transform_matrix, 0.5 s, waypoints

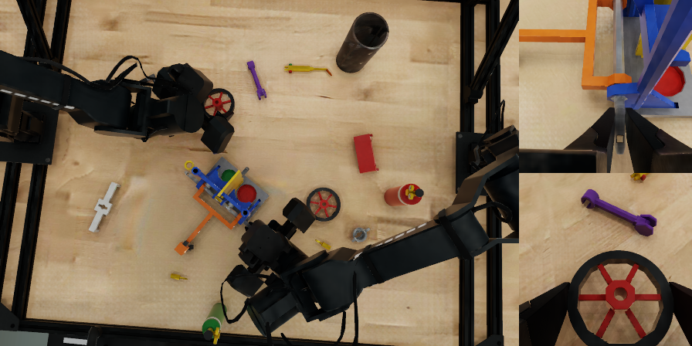R -73 -81 42, -44 54 -72, 66 74 16, 68. L 168 7 45, -41 -57 -71, -81 59 0, 7. Camera 148 21 756, -12 -1 -99, -7 100 0
right matrix: -0.617 0.655 -0.436 -0.073 0.403 0.739 0.541 -0.081 0.676 0.158 -0.719 0.042; gripper: 0.068
left matrix: -0.420 -0.809 -0.412 0.168 -0.578 0.588 -0.566 0.007 0.700 0.000 -0.714 0.045; gripper: 0.007

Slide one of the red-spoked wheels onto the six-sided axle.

right matrix: -0.931 0.257 -0.258 -0.047 0.048 0.789 0.612 -0.098 0.361 0.557 -0.747 0.054; gripper: 0.027
left matrix: -0.420 -0.809 -0.412 0.168 -0.578 0.588 -0.566 0.007 0.700 0.001 -0.714 0.044; gripper: 0.000
